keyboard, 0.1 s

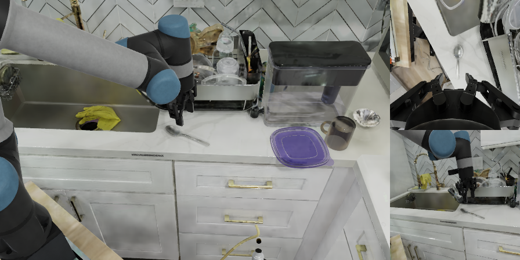R -31 683 762, 8 100 -4, 44 0 90, 60. Camera 796, 0 70 71, 100 0 0

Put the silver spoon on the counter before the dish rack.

> z5
